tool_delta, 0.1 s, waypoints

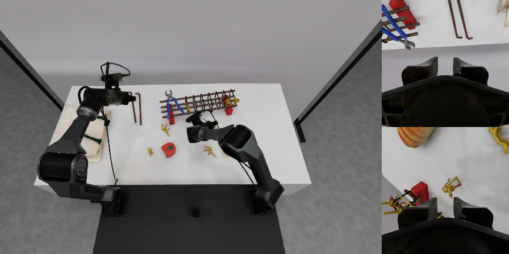R 109 907 536, 42 71 57, -77 61 -19, 24. L -283 696 557, 7 79 61, -100 2 8, 24. Camera 1003, 1 86 51, 100 -1 0

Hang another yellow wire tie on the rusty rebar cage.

R503511539500501500501 L523476524502510537501
